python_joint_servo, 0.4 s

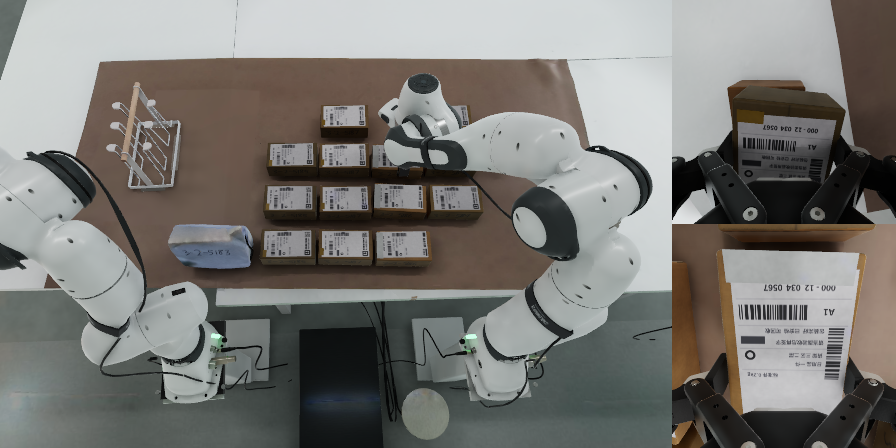R joints 14 10 9 -125 -2 137 -61, 497 -172 31, -1 3 -100, 100 -3 -1, 88. L joints 21 18 31 -109 -14 125 79, 371 919 85, 0 1 -100, -28 -96 0, 86. Camera -140 10 1135, 37 1 -93, -1 -100 -1
right.servo_j([0.245, 0.176, 0.159, -2.186, -0.032, 2.396, -1.070])
right.gripper.move(0.088)
left.servo_j([0.370, 0.321, 0.533, -1.895, -0.253, 2.177, 1.373])
left.gripper.move(0.086)

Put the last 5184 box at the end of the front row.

right.servo_j([0.229, 0.036, 0.138, -2.213, 0.003, 2.310, -1.003])
left.servo_j([0.304, 0.192, 0.547, -1.893, -0.167, 2.064, 1.182])
left.gripper.move(0.047)
